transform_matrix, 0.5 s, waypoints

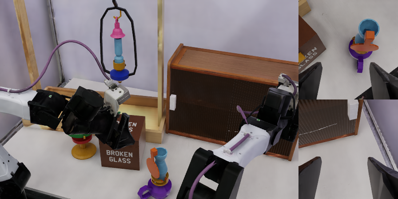R 340 -420 255, 90 -29 -34, -30 -95 0, 60. L 158 1 258, 74 -52 -42, -57 -82 2, 60. Camera -545 -301 884, 79 26 -55, 31 -95 0
right matrix: 0.324 -0.303 0.896 0.340 -0.101 -0.953 -0.285 -0.420 0.941 0.002 -0.340 0.255; gripper: 0.060
left matrix: 0.358 -0.567 0.742 0.158 -0.227 -0.823 -0.520 0.001 0.906 0.018 -0.423 0.258; gripper: 0.060

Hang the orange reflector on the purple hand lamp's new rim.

right matrix: 0.325 -0.303 0.896 0.340 -0.101 -0.953 -0.285 -0.420 0.940 0.002 -0.340 0.254
left matrix: 0.419 -0.511 0.751 0.151 -0.246 -0.860 -0.447 0.041 0.874 0.002 -0.486 0.271
